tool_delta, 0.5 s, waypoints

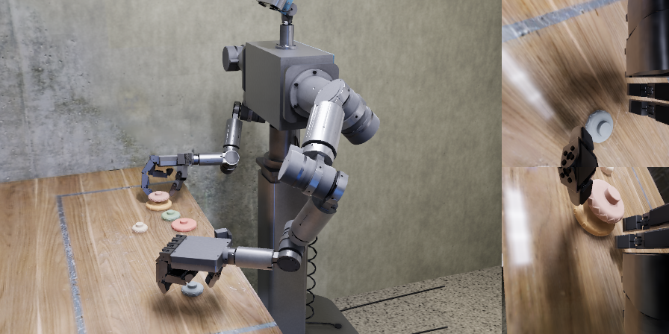R -323 834 2024, -6 90 -43, 85 -18 -49, 65, tips -105 -35 153, -142 -111 150, -112 -123 152, -51 -80 42, -35 -101 41. L -150 823 1360, -2 100 9, -91 1 -41, 85, tips -107 39 152, -146 130 147, -123 149 148, -47 84 40, -29 104 40. Base. Head 0 60. Camera 878, 0 34 94, 100 0 0

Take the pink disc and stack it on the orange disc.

R502496505500500500496t500500500i500500500m500500500r500500499l500500500 L502500513500500500497m500500500r500500500l500500500 E500500
